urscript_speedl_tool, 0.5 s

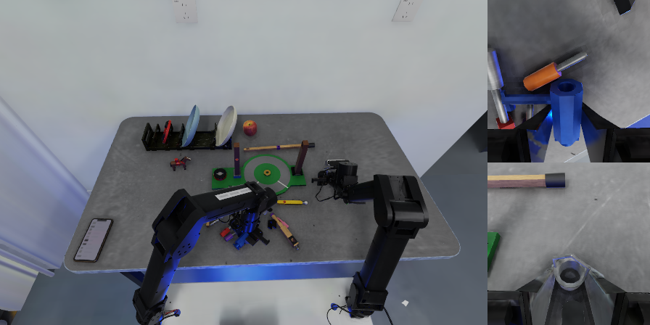R 357 816 604, -4 61 79, 100 0 5, 31. L 7 819 323, -12 98 -14, 74 -1 -67, 28. Camera 832, 1 78 63, 100 -1 0

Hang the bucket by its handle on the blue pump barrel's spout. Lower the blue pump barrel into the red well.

speedl(in_tool([0.031, -0.010, -0.034, 0.01, 0.00, -0.01]), a=5) # right
rq_move(255) # right
speedl(in_tool([-0.006, -0.005, -0.047, 0.01, 0.03, -0.01]), a=5) # left
rq_move(255) # left
